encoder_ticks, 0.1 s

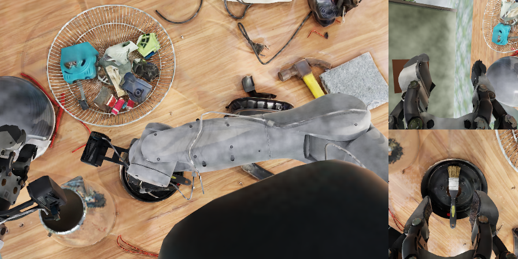R joints -27 -82 3 -82 -33 27 67, 371 92 121, 20 23 -95, 76 -65 0, 59. L joints 108 -11 -87 -120 103 7 5, 443 255 355, 79 -56 -24, -30 -3 -95, 59. Camera 180 26 1110, 21 -9 -97, -39 -92 0
1737,1120,2082,1112,1675,2354,2809,59,3276,1926,1056,685,3223,2126,2102,59

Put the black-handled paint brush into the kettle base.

done
